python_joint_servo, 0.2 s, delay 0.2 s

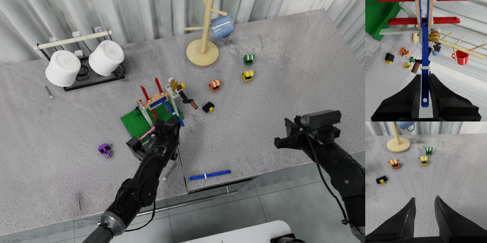R joints -19 62 -50 29 29 -32, 327 -338 178, 82 1 -57, 1 -100 -1, 27. L joints -45 98 -62 -31 -21 -85, 403 -30 152, 82 -53 -22, 35 15 93, 9. Camera 141 -2 759, 39 -7 -92, -20 -98 -1
right.servo_j([-0.329, 1.090, -0.867, 0.498, 0.510, -0.550])
right.gripper.move(0.027)
left.servo_j([-0.790, 1.709, -1.074, -0.534, -0.370, -1.492])
left.gripper.move(0.009)

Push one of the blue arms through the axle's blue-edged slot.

left.servo_j([-0.778, 1.706, -1.094, -0.565, -0.329, -1.489])
left.gripper.move(0.000)
